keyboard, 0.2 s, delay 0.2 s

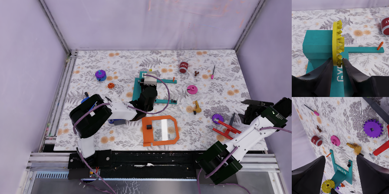R 440 766 389, 18 77 62, -13 64 -76, 56. L 10 808 576, 7 12 99, 100 0 -7, 14. Camera 965, -1 86 51, 100 1 0

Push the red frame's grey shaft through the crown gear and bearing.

R> d2 f14 s18 k2 e5 L> x14
